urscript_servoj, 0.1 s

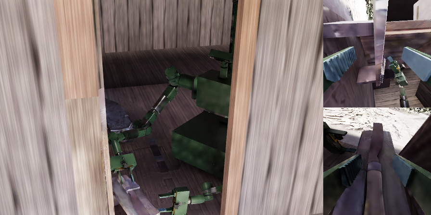R joints 146 -86 -92 -48 55 77 -73, 794 -134 209, 38 74 -55, 92 -37 14, 58. L joints -105 -86 143 -69 -52 -25 -51, 737 51 118, 83 -54 12, -13 3 99, 86. Torso joints 29. Base. Camera 2025 1117 1512, -69 -57 -44, -63 77 0
servoj([2.5418, -1.4941, -1.6085, -0.8352, 0.9592, 1.3420, -1.2812]) # right
rq_move(84) # right
servoj([-1.8406, -1.5094, 2.4964, -1.2129, -0.9090, -0.4390, -0.8896]) # left
rq_move(0) # left
set_torso([0.029])
set_base([0.000, 0.000, 0.0000])

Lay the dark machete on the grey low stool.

servoj([2.4956, -1.5223, -1.5546, -0.7167, 1.0582, 1.2512, -1.4451]) # right
set_base([0.000, 0.000, 0.0001])
